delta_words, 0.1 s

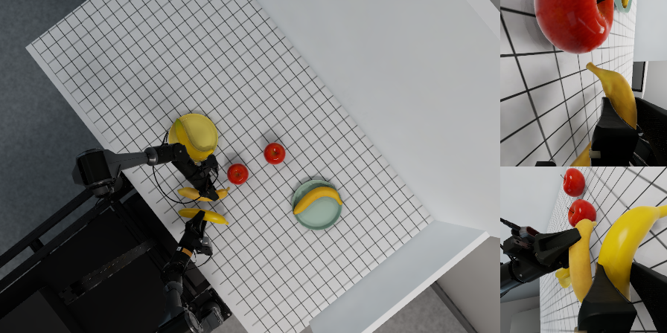R -167 1293 -125, 39 46 80, 9 85 -53, 38. L -126 1282 -47, 54 58 -60, 27 -80 -54, 32. Camera 1368, 0 100 4, 100 0 0

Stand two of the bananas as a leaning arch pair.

R right 0 close 15 L left 3 down 8 near 5 tipnear 1 cw 1 close 15
